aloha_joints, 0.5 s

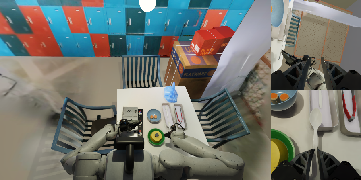R joints -40 5 -3 -128 95 17 -37, 325 -345 77, 51 -6 -86, 2 -100 8, 11. L joints 77 -53 -41 -94 -132 38 -17, 362 -72 202, 25 -96 16, 19 21 96, 24. Camera -123 -10 1219, 62 -2 -78, -1 -100 2
[1.340, -0.920, -0.707, -1.642, -2.300, 0.662, -0.302, 0.29, -0.692, 0.092, -0.054, -2.234, 1.658, 0.288, -0.641, 0.13]

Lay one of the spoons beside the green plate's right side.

[1.340, -0.920, -0.707, -1.642, -2.300, 0.662, -0.302, 0.30, -0.778, 0.122, -0.155, -2.334, 1.564, 0.144, -0.714, 0.00]
